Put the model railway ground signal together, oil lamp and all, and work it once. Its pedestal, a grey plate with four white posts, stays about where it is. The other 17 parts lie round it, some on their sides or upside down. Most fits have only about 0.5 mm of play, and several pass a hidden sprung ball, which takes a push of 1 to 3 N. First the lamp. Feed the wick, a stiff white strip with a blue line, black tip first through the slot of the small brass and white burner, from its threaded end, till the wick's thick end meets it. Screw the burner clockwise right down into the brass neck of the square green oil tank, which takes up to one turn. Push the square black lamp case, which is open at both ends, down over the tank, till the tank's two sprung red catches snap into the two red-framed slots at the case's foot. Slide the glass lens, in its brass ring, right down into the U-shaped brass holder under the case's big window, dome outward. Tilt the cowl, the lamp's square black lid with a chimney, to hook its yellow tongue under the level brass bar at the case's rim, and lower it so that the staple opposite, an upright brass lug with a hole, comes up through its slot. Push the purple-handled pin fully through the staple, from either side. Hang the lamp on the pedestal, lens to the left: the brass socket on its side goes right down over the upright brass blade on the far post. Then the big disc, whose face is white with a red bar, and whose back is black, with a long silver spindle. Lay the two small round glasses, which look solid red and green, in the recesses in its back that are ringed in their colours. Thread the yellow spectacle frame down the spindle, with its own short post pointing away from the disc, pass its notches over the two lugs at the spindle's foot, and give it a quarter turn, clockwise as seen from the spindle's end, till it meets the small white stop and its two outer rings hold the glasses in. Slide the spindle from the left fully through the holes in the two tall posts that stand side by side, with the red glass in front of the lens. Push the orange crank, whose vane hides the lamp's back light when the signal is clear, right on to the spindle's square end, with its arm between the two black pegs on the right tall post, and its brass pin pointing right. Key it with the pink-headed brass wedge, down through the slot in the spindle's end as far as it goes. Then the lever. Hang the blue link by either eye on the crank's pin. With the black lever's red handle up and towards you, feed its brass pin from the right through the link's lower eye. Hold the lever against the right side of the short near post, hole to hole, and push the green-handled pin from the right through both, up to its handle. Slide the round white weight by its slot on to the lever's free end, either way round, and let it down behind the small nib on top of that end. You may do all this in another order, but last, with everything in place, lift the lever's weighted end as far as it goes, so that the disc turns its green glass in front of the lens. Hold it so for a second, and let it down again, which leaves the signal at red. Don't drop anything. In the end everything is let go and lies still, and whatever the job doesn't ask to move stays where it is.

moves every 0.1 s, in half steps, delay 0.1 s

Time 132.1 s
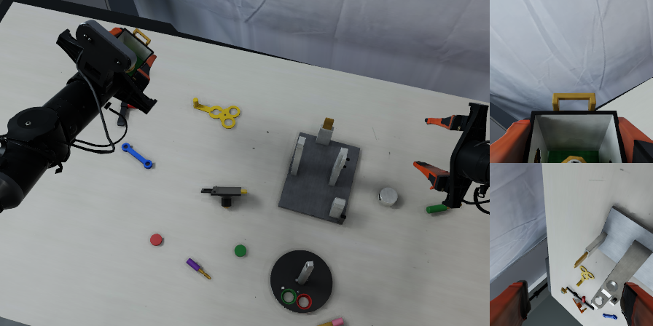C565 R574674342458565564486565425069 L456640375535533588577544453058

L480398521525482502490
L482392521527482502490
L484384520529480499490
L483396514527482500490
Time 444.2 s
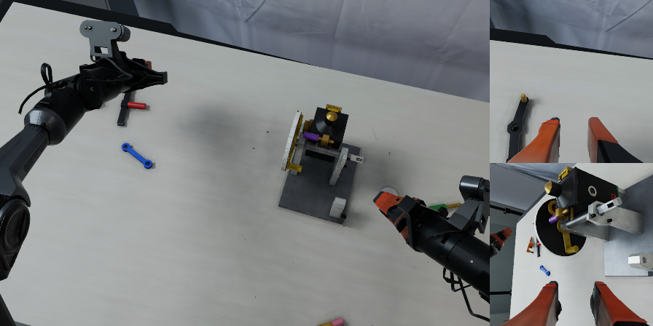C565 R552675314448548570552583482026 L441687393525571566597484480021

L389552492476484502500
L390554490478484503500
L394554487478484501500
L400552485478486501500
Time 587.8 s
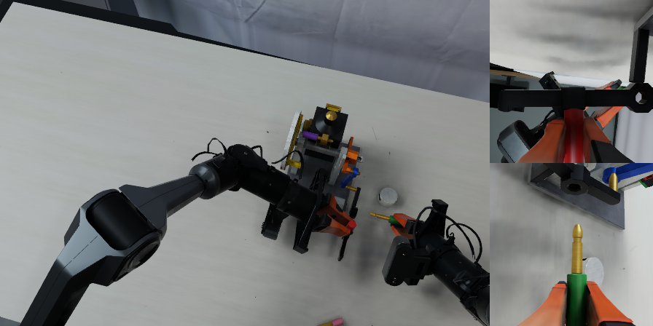C565 R575714320469561573520429568013 L545705308588535467530512594013

L518504491
L514508490
L510510489
L508510492
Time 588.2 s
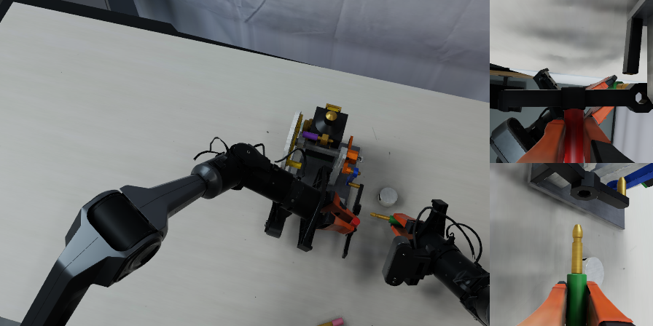C565 R575714320469561573520429568013 L546705308588535468530512595013

L509510494
L507506494
L503504495
hold
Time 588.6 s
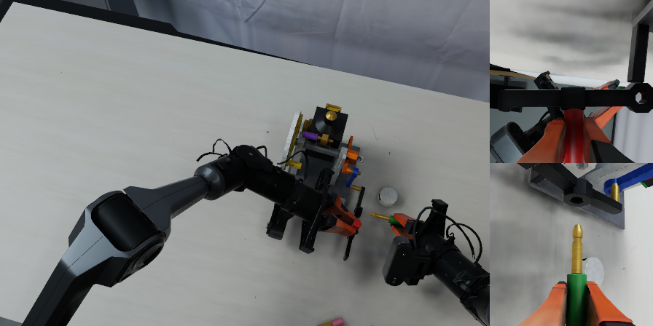C565 R575714320469561573520429568013 L547706307588535467530513595013

hold
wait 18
L500500502499500502490
L501502504497498503490
L503502503
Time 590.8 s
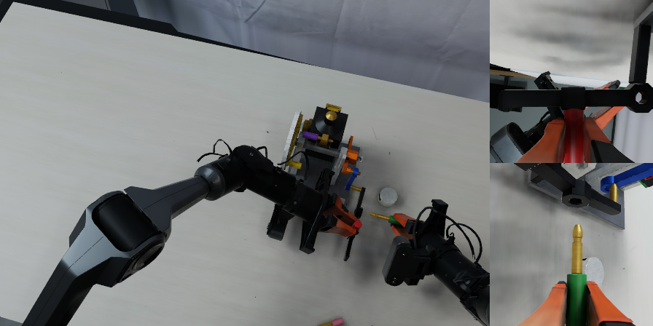C565 R575714320469561573520429568013 L547706307588535467530514595013

L503502503495498503490
L501502504495498503490
L499502502495500503490
L497502503
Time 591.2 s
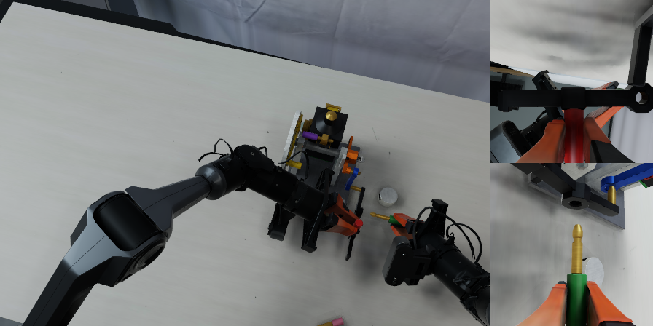C565 R575714320469561573520429568013 L547706308588534468528517594013

L492502502
L494500499
L494500499
L494500499
L494500499
L494500499
L494500499
L496500501
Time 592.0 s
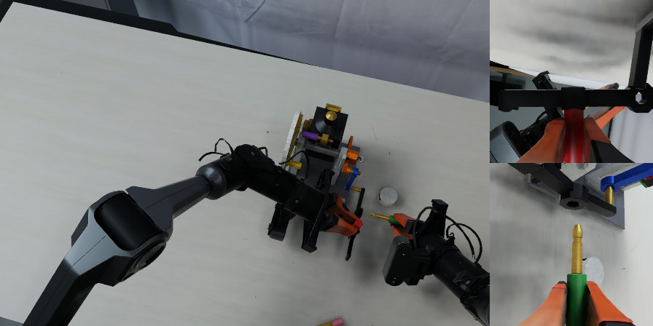C565 R575714320469561573520429568013 L547706307588535467529517594013

hold
hold
hold
hold
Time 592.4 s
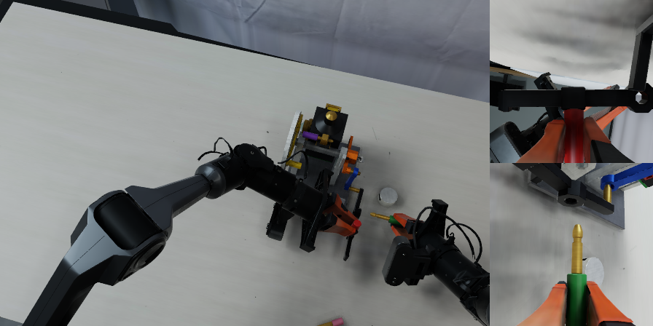C565 R575714320469561573520429568013 L546706308587535466529518594013

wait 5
L498500500
L497500503
L496498501
L496498501
L496496499
L496496499
L496496499
L496496499
L494496499
L494496499
